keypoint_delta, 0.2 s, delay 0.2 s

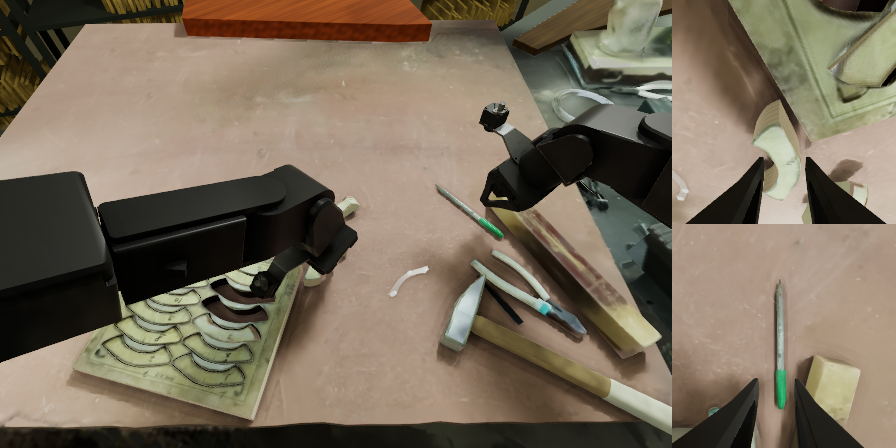R 244 429 360, -23 93 30, 79 0 61, 27. L -16 477 281, 14 98 16, -76 0 65, 32. Camera 500, 0 81 58, 100 0 0

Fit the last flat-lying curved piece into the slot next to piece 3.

R500500500 L499499500504499499497500505
